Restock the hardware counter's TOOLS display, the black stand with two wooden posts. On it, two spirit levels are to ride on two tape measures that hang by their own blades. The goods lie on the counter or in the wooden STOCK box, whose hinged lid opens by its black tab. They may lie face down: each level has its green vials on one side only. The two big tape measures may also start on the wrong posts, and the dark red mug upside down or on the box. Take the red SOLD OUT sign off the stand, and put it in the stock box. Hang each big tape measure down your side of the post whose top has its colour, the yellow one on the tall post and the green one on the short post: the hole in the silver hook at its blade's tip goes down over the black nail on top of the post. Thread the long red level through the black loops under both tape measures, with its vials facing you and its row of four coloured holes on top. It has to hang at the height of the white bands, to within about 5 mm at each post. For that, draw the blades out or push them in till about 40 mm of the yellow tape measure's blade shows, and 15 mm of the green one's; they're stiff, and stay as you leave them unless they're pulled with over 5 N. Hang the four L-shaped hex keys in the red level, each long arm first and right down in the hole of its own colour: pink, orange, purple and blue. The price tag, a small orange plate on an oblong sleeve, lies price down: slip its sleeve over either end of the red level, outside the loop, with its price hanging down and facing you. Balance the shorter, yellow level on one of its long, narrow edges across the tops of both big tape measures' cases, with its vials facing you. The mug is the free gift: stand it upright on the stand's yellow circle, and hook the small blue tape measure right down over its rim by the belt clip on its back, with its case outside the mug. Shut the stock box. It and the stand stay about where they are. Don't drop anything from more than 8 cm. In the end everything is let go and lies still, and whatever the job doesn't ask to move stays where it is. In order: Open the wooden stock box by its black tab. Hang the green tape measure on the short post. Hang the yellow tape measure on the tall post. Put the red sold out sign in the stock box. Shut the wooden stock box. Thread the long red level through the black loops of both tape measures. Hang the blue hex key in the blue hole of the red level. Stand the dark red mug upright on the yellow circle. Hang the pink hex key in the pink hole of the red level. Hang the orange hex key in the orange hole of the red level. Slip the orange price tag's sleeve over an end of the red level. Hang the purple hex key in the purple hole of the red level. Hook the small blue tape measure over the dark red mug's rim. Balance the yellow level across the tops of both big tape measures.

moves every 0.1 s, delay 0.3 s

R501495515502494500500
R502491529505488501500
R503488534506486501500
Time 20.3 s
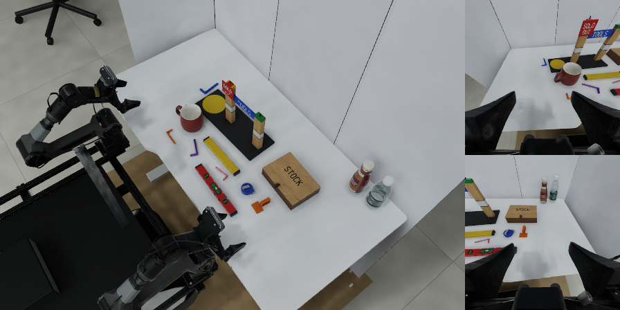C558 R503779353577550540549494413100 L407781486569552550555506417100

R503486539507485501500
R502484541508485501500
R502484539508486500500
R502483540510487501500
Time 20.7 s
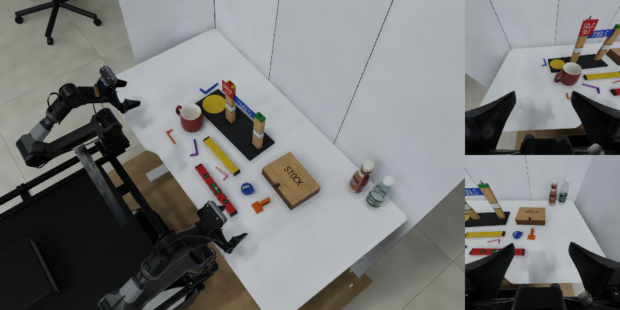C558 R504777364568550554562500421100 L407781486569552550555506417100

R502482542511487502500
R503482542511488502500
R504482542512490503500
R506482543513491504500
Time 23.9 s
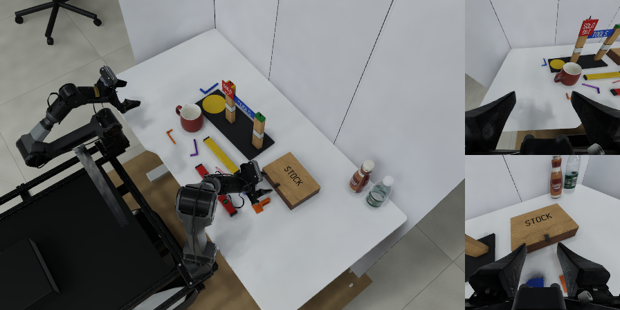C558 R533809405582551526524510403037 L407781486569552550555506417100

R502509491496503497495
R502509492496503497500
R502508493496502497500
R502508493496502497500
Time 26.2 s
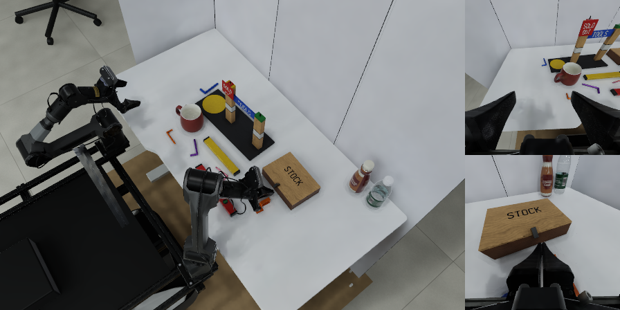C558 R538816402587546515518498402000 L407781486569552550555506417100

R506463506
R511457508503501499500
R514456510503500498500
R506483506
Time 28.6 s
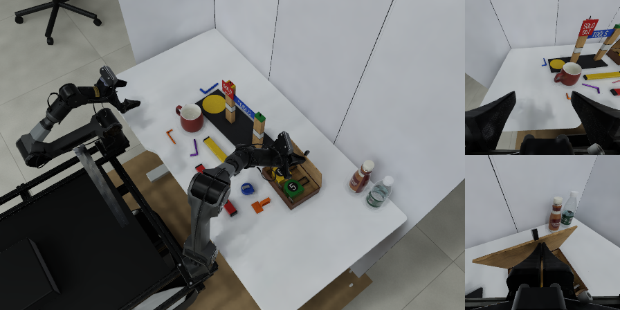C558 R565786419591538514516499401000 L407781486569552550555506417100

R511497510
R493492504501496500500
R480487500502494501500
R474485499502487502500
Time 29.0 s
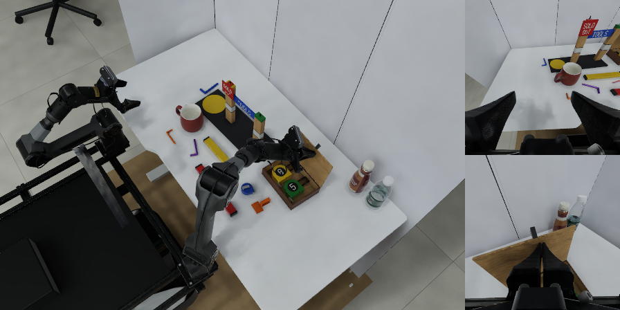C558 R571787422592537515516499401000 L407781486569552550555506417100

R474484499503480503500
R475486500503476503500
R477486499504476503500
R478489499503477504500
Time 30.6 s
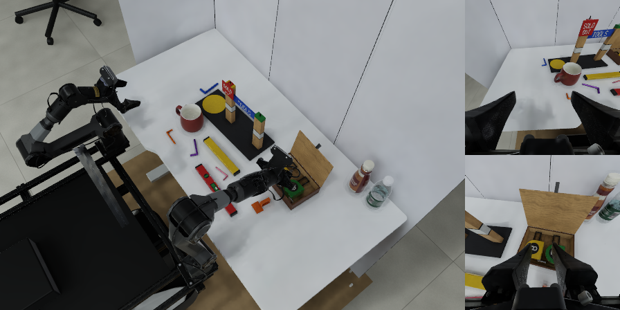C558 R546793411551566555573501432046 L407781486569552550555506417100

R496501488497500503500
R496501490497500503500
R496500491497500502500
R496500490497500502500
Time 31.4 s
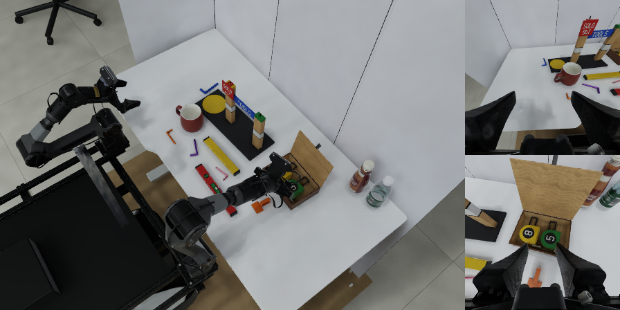C558 R544797405547574549574498432050 L407781486569552550555506417100

R499495498
R499495498
R499495498
R499495499
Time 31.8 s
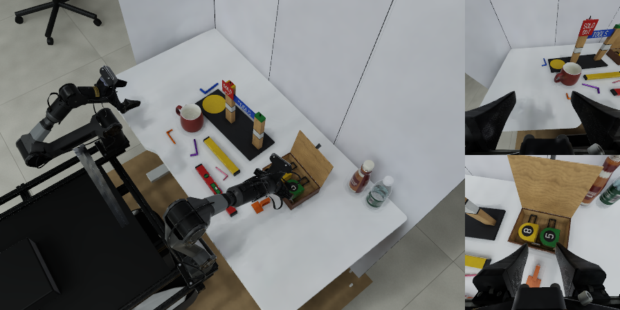C558 R544797404546574549574498432050 L407781486569552550555506417100

R499496500
R500497501
R501498501
R501498501
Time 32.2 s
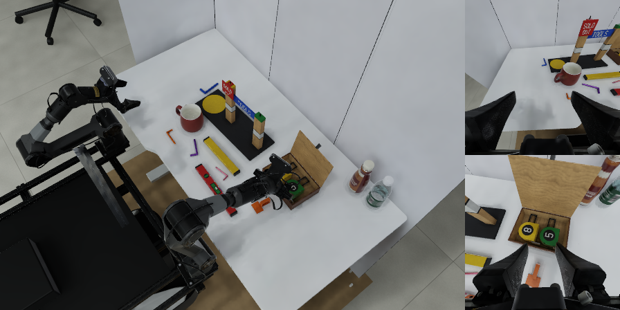C558 R544796403546574549574499433050 L407781486569552550555506417100

R501498501
hold
hold
hold
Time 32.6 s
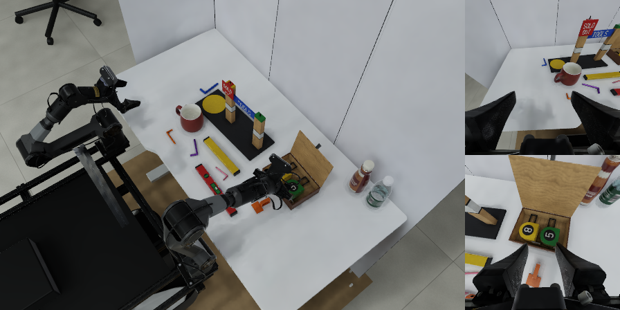C558 R544796403546574549574499433050 L407781486569552550555506417100

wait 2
R503502503495494499500 L510491507506505502500
R505504506490488498500 L520483513512510504500
R507507507485482498500 L529476517517514505500
R507511506483480498500 L534473518520515505500
R507513505483479498505 L536473516521515505500
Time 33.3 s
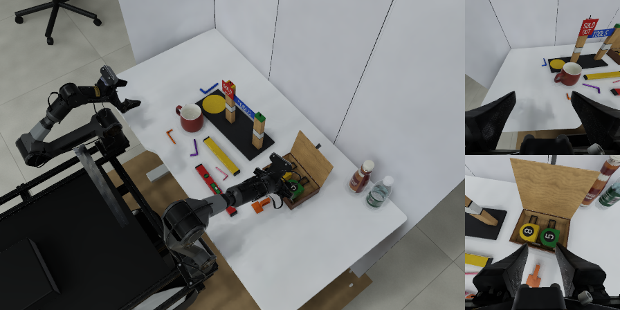C558 R545795405544576549578495438050 L410779488570551549550513414100

R507513504484479498505 L538475515521516504500
R507513503484479498500 L540477512520516504500
R507513503484479498500 L541478509519516503500
R507514502484478499500 L541480507520516503500
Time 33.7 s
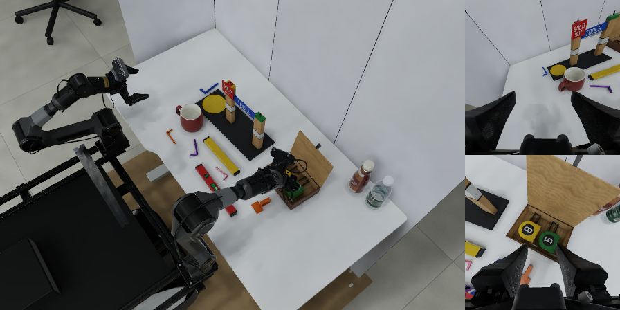C558 R547797408536582545588485456054 L420773493574547547535533412100

R507514501485478499500 L542481505520516503500
R507514500485477500506 L544483502520516503500
R507514499486477500506 L545484500520517502500
R506514499486477500500 L545487496520517501500
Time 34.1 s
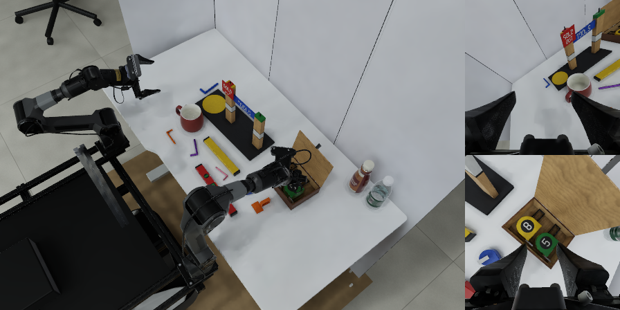C558 R550799410528587540596478481054 L433768497580542543517552416100

R506515498486477501500 L545488494520517501500
R506515497487477501500 L546490490518517500500
R506515496487477502500 L546491488519517500500
R506515495488477502505 L545493485519518499500
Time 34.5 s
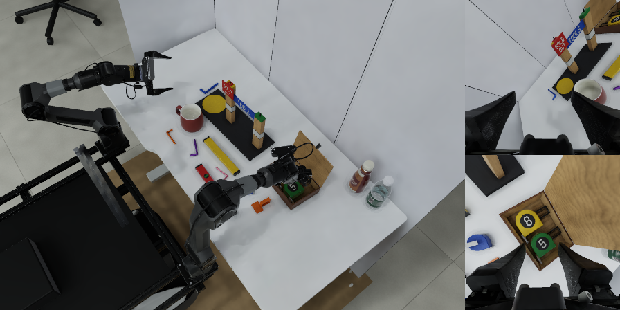C558 R552802412519592533597477508060 L447765497586537536500569428100

R505515495488477503505 L544495483519518499500
R503512495491484502500 L530495487513512498500
R502512495491484503500 L530496485511512498500
R503513494491482503500 L534499481512513498500
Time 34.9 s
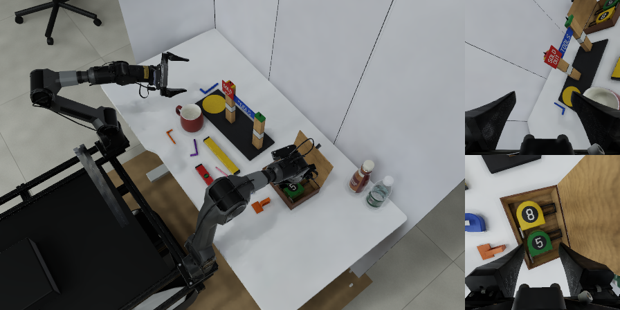C558 R554806412511596526592480535064 L461764493591532526485583446100

R502512495493485503500 L527497484510511497500
R500510495495491502500 L528499481511512497500
R499507496497496502500 L531502477513514497500
R499505497498498502500 L526500480510512497500
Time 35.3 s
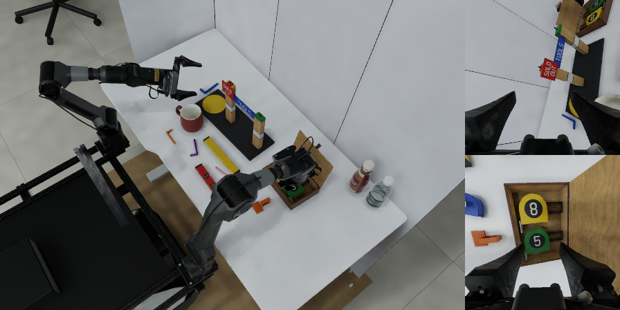C558 R555808412505598520584485552064 L472765488594530516479589461100

R499505497498499502500 L526501478511513497500
R499506497 L528503473512514496500
R499505498 L524502476509512496500
R499503499 L524504474510512496500
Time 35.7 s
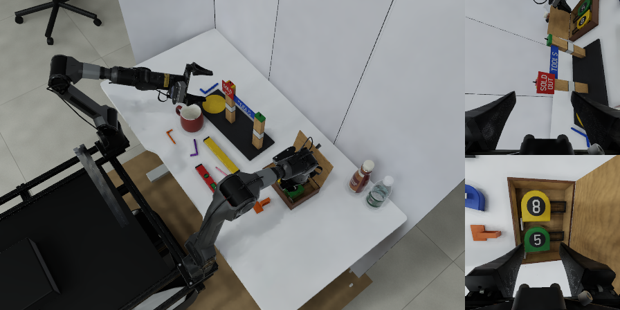C558 R555808411504598520583486554064 L479767483596528509475594475100

L526505471510513495500
L522504474509512495500
L521505471509512495500
L521507467510514494500
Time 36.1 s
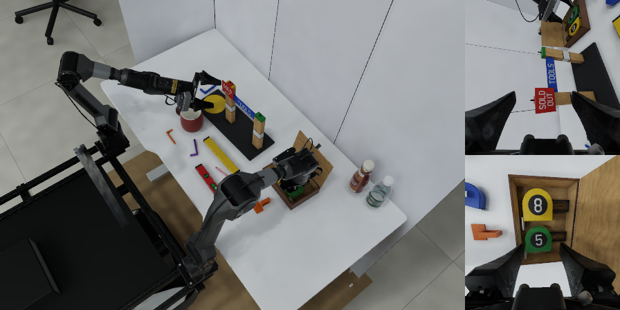C558 R555810411503598519583487554064 L487770475597525497475596491100

L519506470509513495500
L517508468509513494500
L517509464510514494500
L515509466509513494500
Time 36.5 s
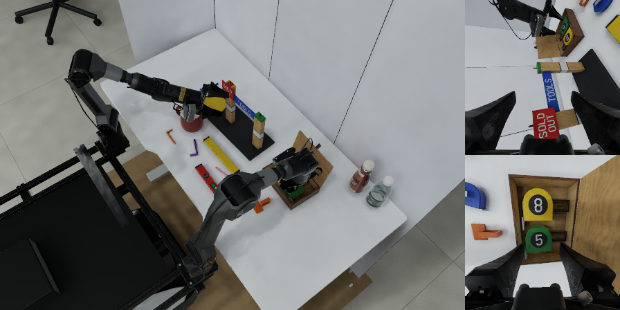C558 R555810411503598518583487554064 L494774466596522486478597504100

L514510465508513493500
L513511462508514492500
L511510464508513493500
L513513465508514492487
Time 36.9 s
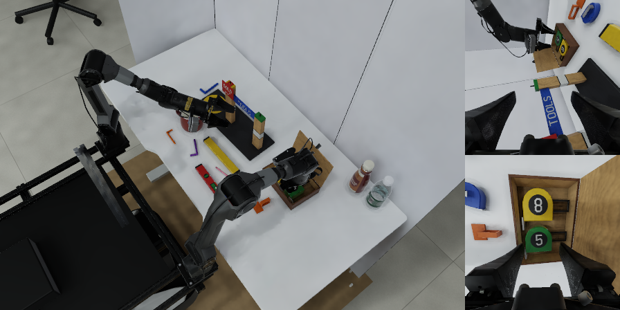C558 R555810411503598518583487554064 L499778456595520475484597517100

L516514468507515492487
L516515470506514493494
L516512476505512494466
L515509482503510495467
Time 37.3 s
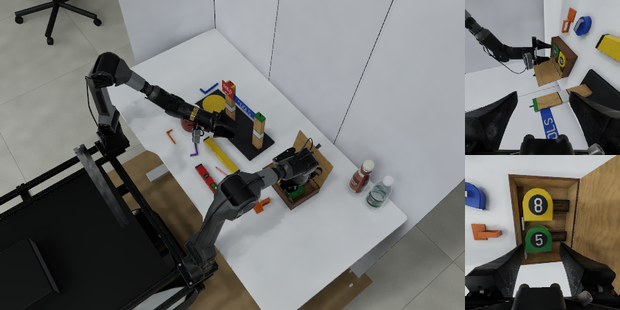C558 R555810411503598518583487554064 L503784445591517462494596528088

L514507487502509495482
L512506491501507496500
L510504493500505497500
L509503496500504498500
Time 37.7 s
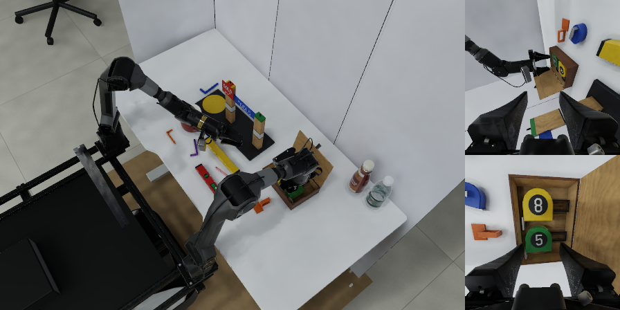C558 R555810411503598518583487554064 L508789438586515452502594533055

L508502496500504498500
L508503497500503498500
L508503497499503498500
L507502497499503498500
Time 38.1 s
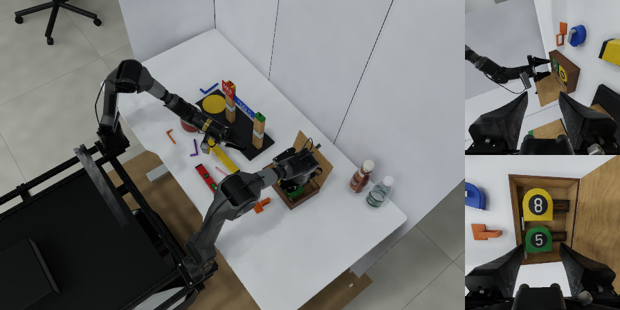C558 R555810411503598518583487554064 L511791436583514447507593536055

L504500498
L502498499
L502497500
L502497501
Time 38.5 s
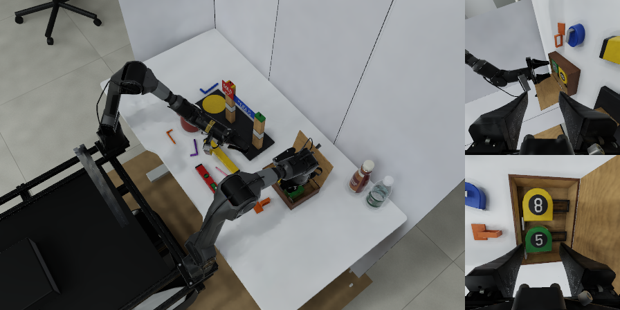C558 R555810411503598518583487554064 L513792435582514445509593536055

L502497501
L501498500
hold
hold
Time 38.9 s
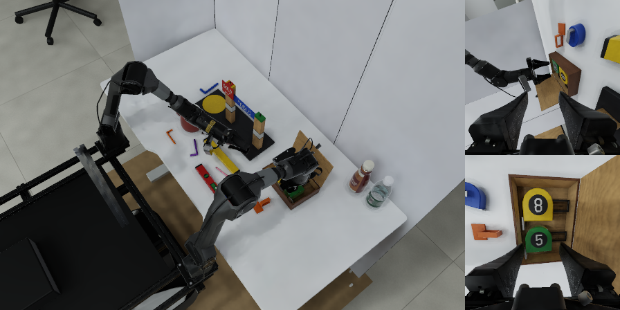C558 R555810411503598518583487554064 L513792435582513444509593535055

hold
R499503500
R499507500499501501500
R498509501499502502505
R497511501499503503505
R498512501499502503500
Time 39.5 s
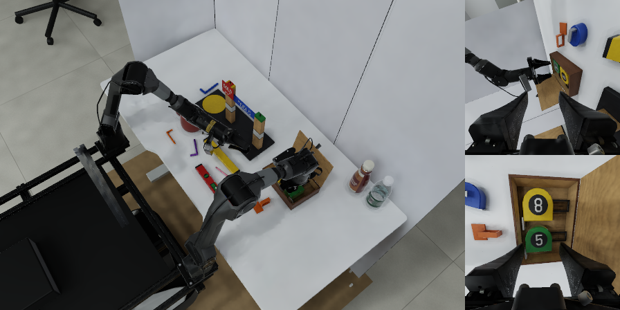C558 R555810411503598518583488554064 L513792435582513444509593535055

R498513501499502502500
R499512501499501502500
R500511501
R501509501499501501500
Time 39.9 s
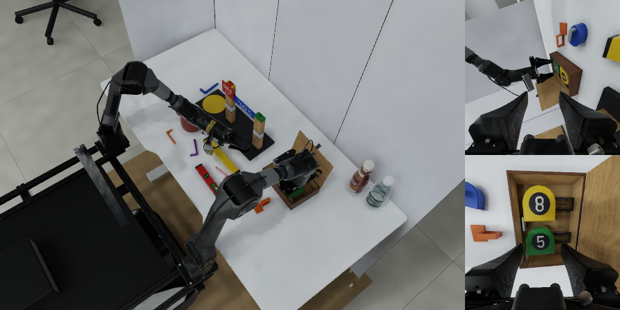C558 R554814410499599516584492553068 L513792435582513444509593535055

R501509502
R501509502
R502508502500501500500
R502506502
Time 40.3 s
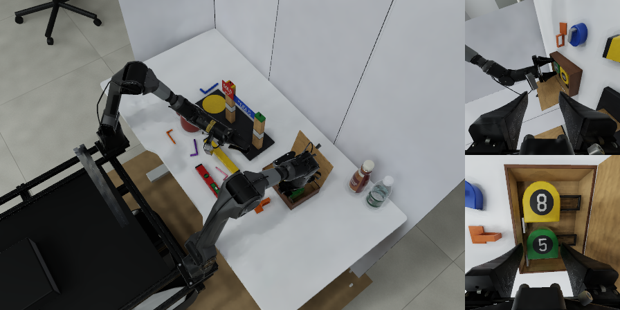C558 R553817410497599514585495553068 L513792435582513444509593535055

R501504501
R501502501
hold
R501501501500501500460
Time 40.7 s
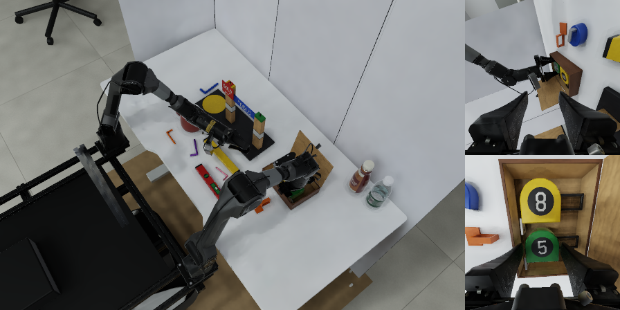C558 R554819410497599514585495553068 L513792435582513444509593535055

R501501501500501500460
R500501501501500500460
R501501501501500500460
R500501501500500500460
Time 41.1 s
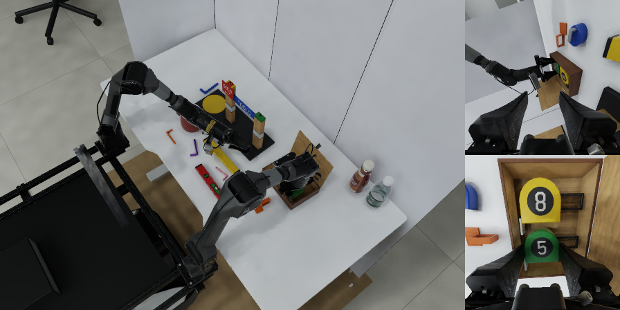C558 R554819410497599514585495552060 L513792435582513444509593535055

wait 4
R500494501501500498490
R500486501502500497490
R500479502504500495490
R500472502505500493490
R501463502507500490490
R500457503508500488490
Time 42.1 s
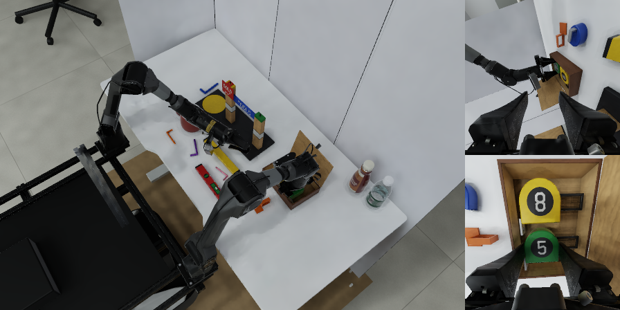C558 R554818410498599515585494552060 L513792435582513444509593535055

R487455511510499491490
R474455520511498495490
R466460525510498499490
R464465526510498501490
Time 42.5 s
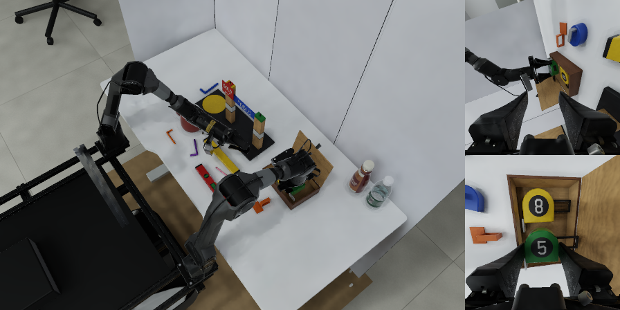C558 R553808412507598521584483552060 L513792435582513444509593535055

R466471521508498502490
R463478519508498503490
R461482518509498503490
R462485517509498503490
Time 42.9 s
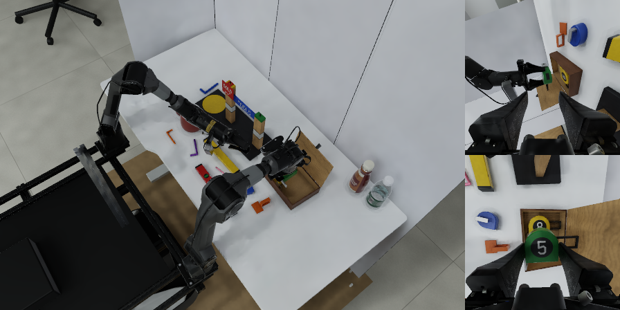C558 R543798421507595531582477553060 L513792435582513444509593535055

R476487512507499501490
R482489510507500500490
R483491509507500500490
R483492509507500500490
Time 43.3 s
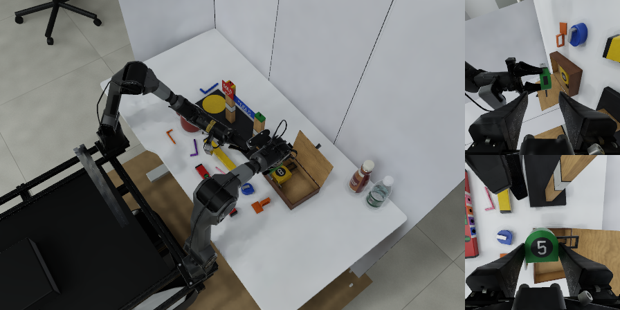C558 R531796426502593536581478554060 L513792435582513444509593535055

R484491509507500500490
R487490508506500500490
R490490507506500500490
R491490506505500500490
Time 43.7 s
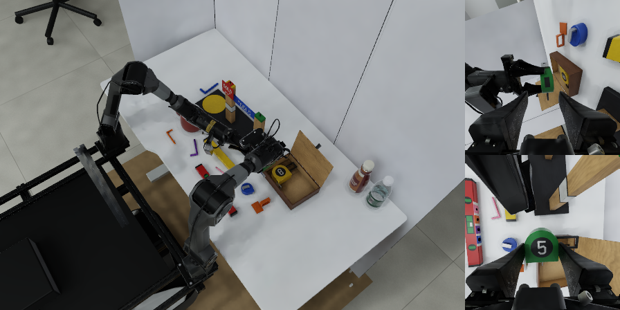C558 R526797428500592539581477554060 L513792435582513444509593535055

R491490505505500500490
R491490505505500499490
R492490505505501499490
R495489504505501499490
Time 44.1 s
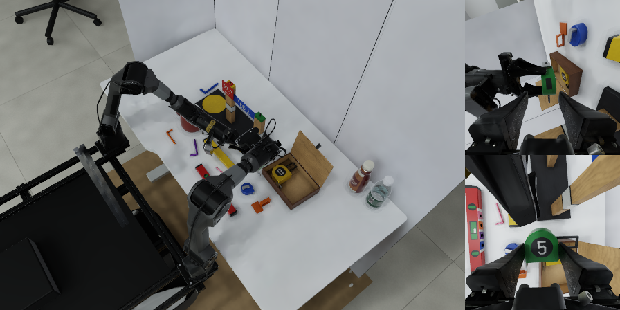C558 R523797429499591541581477554060 L513792435582513444509593535055

R497489503504501499490
R498489503504501499490
R499489502504501499490
R499489502503501499490
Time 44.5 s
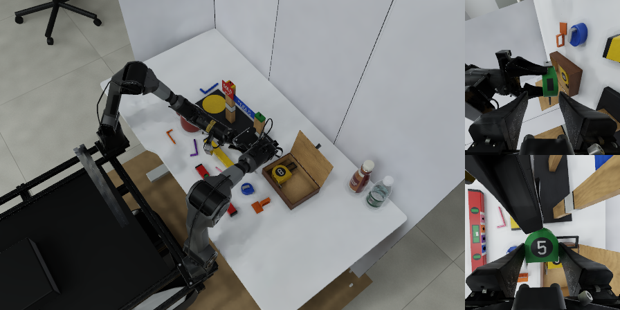C558 R521797430498591542581476554060 L513792435582513444509593535055

R499489502503501499490
R500491501
R500494501
R500496501
R500498501
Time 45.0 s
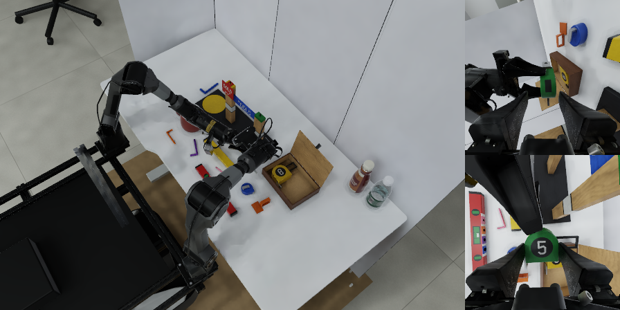C558 R521795430499590544581475553060 L513792435582513444509593535055

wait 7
L506502496499500502500
L512505492498500503500
L511505494498500503500
L509507491498501503500
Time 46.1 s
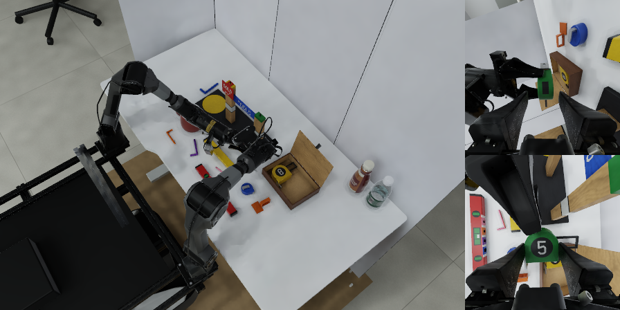C558 R521794431500590545581474553060 L514791435582512444509594534055

L509506490499501503500
L507505490
L506505491
L506505491
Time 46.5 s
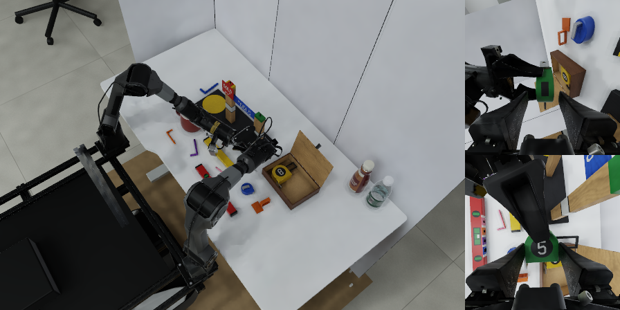C558 R521794431500590545581474553060 L518792434582512444508594532055

L506505492
L506504491
L506504492
L506504492
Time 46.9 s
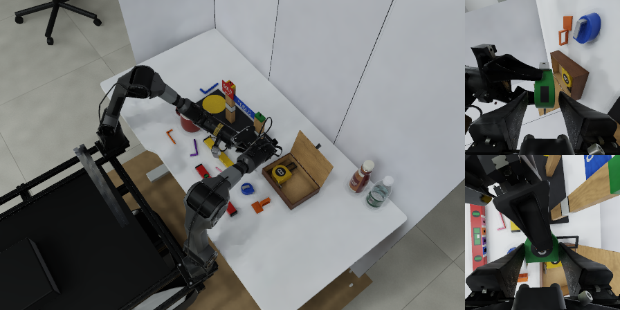C558 R521794431500590545581474553060 L520793432582512444508594532055

L504504493
L502503495
L500503496
L500503497
